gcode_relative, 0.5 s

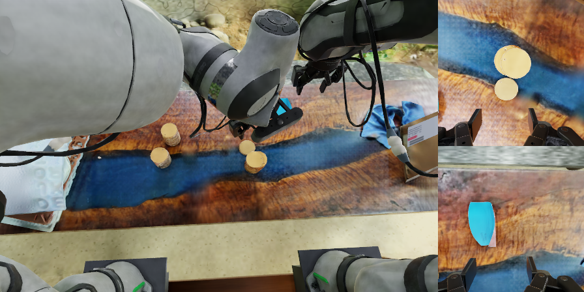R 517 -276 146, -5 -3 -100, 3 -100 3, 68. L 396 -81 133, 0 0 -100, -45 89 0, 64. Camera 82 18 720, 42 -1 -91, -5 -100 -1

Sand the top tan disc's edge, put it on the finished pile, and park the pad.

T1 G91 G1 X-0.1 Y0.4 Z0.1 A0.4 B0.2 C0.0 S68.6
T2 G91 G1 X0.0 Y0.0 Z0.0 A0.0 B0.0 C0.0 S63.2
